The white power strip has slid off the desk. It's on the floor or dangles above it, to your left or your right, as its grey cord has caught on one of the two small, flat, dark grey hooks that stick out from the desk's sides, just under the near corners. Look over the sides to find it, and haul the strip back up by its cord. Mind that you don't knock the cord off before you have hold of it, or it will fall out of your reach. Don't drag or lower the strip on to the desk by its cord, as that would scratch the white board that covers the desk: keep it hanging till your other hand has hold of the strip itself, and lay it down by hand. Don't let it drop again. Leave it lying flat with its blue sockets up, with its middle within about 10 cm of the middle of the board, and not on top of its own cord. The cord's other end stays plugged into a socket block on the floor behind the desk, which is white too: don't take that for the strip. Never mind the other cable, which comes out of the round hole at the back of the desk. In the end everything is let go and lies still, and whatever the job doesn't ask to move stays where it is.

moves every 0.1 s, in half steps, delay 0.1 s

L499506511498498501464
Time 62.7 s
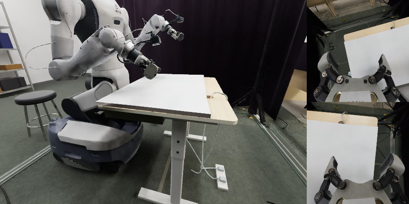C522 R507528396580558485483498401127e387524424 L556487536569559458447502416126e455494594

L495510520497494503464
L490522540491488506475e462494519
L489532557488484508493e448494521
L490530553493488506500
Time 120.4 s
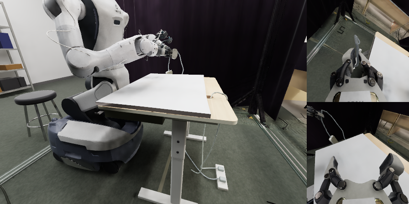C522 R529510488573521565566500425125e420514402 L554512604585552488509462408007e422489600

R506500500 L547438481467488507494
R504500501500502500500 L548440479467488509494
R506502498498504501500 L548442479467490509494
R506502500 L546442479467490509494
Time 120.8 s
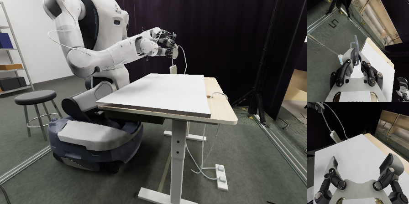C522 R530510488574521564565501424125e421514403 L563501600582554482521442421007e435489602

R505500503 L546442479467488509494
R506500500499502498500 L546442477467488509495
R506502500 L546442477467490509495
R504502501500502500500 L546442479467490509495
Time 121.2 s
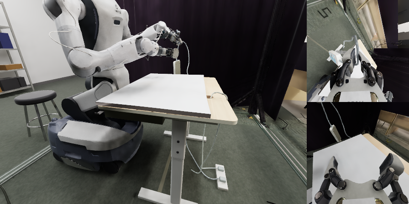C522 R531510488575520562564500423125e421514404 L572490596579556476533427440006e449486603

R504502501 L546442479467490509495e570482489
R506502500498504501500 L546442477467490509495e569482485
R506502500 L544442471465488509495
R505500503 L539446469468488511495
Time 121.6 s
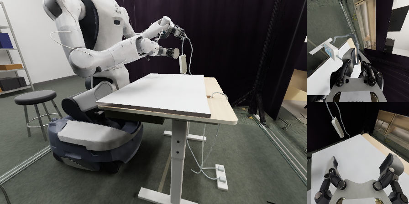C522 R532510488577521561562500422125e422514405 L580479591577555469544418462006e462481602

R506500500500502500500 L534448464468486513495
R506502500 L531450461470486512495
R506502500500504500500 L522464459474482519495e491376558
R508502500 L517476450472478526495e496372547
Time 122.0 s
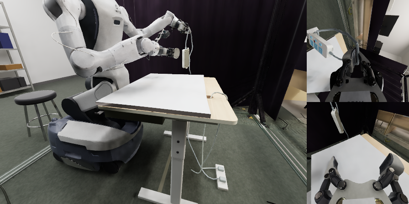C522 R533510488578521560561501421125e422514405 L587468584577552463551415484006e468471605

R507500502499504498500 L509482435469474531495e503380532
R507502502 L501484427468470536495e513404517
R505502503498502501500 L488492418473470537495e519436503
R507502502 L475500409477470537495e525462493
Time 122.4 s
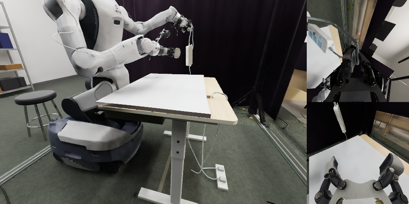C522 R535510488579520557559500419125e423515407 L589464575574556463562421504006e469457609

R507500502500502500500 L472502421484478531495e521474492
R506500500 L467504418489482528495
R506502500500504500500 L470502421491484521495
R506500500 L479500429492490515495
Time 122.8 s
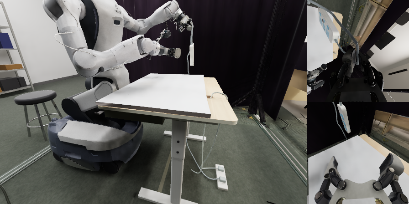C522 R536509488580521556557501418125e424515407 L584465561567567469574437523006e473453608

R505500503 L479500431492490515495e528498482
R504502501498502501500 L476498428490486517495e533498476
R504502501 L477500432492488515495
R504500501498502499500 L479500431492490515495
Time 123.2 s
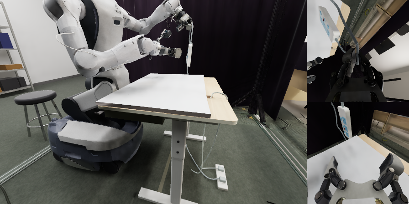C522 R537509488581521555556501417125e424515408 L579466548562573471578448535006e479453603

R506500500499504498500 L476502428491488519495
R507502502 L477500430490490517495e534492472
R507502502 L477498430490490515495e531484475
R506502500498502501500 L477500432490486517495
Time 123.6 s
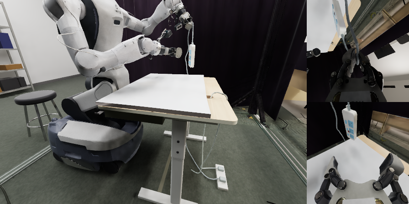C522 R538509488582520553554501416125e425515409 L574468535554579472580461546006e486454597

R504500501 L478502434492490515495
R504500501 L480502441493492512495
R504500501500502500500 L484500450493492512495e519480480
R504500501 L486500456492494510495e515474486
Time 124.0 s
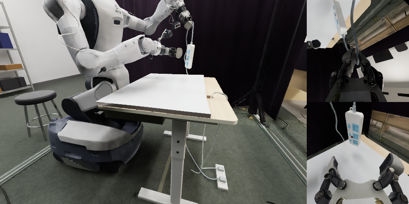C522 R539509488583520552553501415125e425515410 L570468524548584472579473554006e491454591

L492498471496494507495
L493500475497496505495
R502502499498502501500 L493500475497496505495
L494500479497496505495e505480496
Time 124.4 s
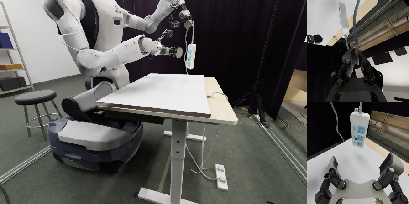C522 R539509488583521551552501415125e425515410 L568469519544585472578478558006e494451589

R501500502 L495498483
L496498486499498502495
R502500501 L497498488
L498498484497498503495
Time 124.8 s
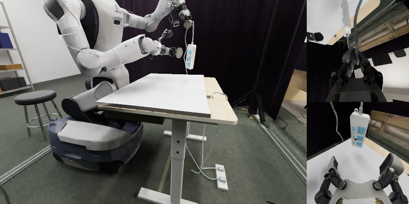C522 R540509489584521551552501415125e426515411 L567469516543586473578481560006e495448588

L496498485e503486497
L496500486497498503495e500482500
L501498496
L501498496
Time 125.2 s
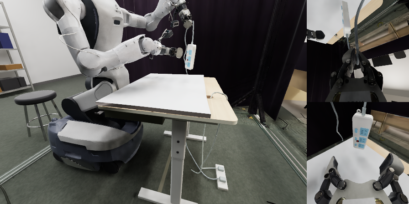C522 R540509489584521551552501414125e426515411 L566469514541587472577483561006e495447588

L501498498
L501498498
L501498496
hold
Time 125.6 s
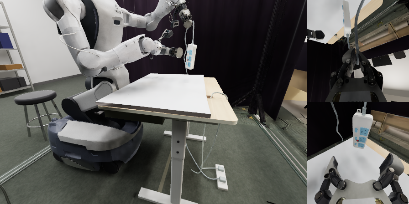C522 R540509489584521551552501414125e426515411 L566469514541587472577483562006e495446588

hold
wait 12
R512502505502504499500
R522504511504508499500
R540510524510516499500
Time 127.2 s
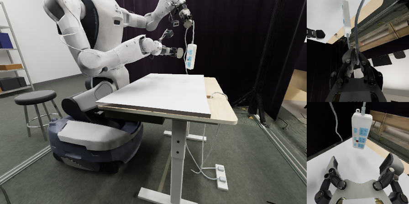C522 R541509489585520549550501413125e427515413 L566469514541587472577484562006e495446588

R555514533515520500500
R537516529511514501500
R540516524507510502500
R553514527506512500500
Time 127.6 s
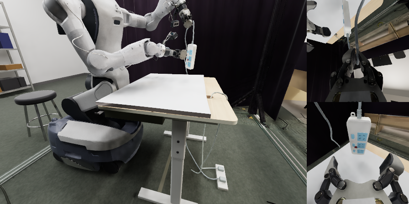C522 R550511495590517541540508409125e431515423 L566469514541587472577484562006e495446588

R538508519504508501500
R533510514
R538508510
R529504509
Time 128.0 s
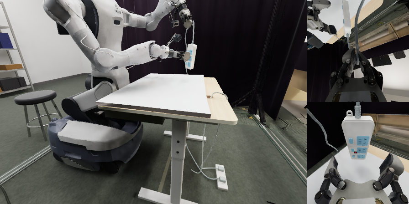C522 R558514499592516537536510407125e436513430 L566469514541587472577484562006e495446588

R525504508
R525504510
R523502508
R520502505
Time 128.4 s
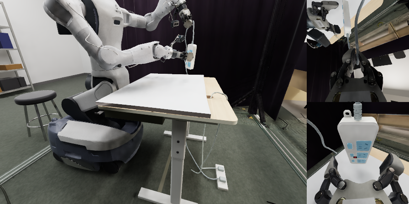C522 R564514501592516537536510407125e440511434 L566469514541587472577484562006e495446588

R516502504
R514502505
R514500505
R514500505
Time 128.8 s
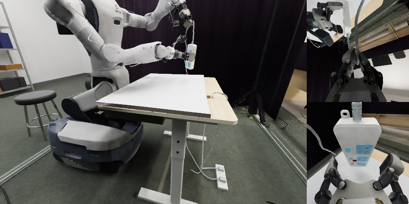C522 R567515502592516537536510407125e442509436 L566469514541587472577484562006e495446588

R513500503
R506500500502502499460
R502500499502502499460
R500500500502500499460
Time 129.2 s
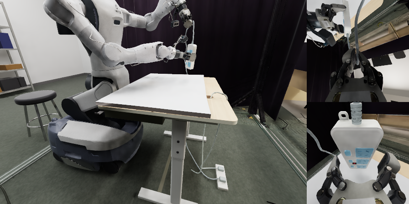C522 R569515502592516536535510407104e443507437 L566469514541587472577484562006e495446588

R500502500500500500460
R499502498500500500467
R500500500500500500474
R500500500500500500474
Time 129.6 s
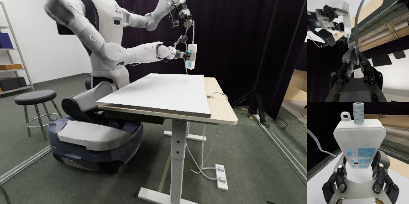C522 R569515502592515536535510407077e443507437 L566469514541587472577484562006e495446588

R500500500500500500474
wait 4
R497504497499498502490 L498504501501502498495
R492506494496498507490 L498510501503504497495
R482510488489494513490 L495524504505508495495
R475512484484492517490 L491534506506510492495
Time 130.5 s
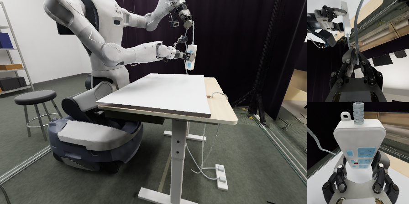C522 R567516502591521537536509407077e443508436 L566470513542586471578482560006e495447588

R468512480479490522490 L488546509510512491495
R462512481478486525490 L486554508512514491495
R462508481477486523490 L484558509512516491495
R464508481477486523490 L483558507512516491495
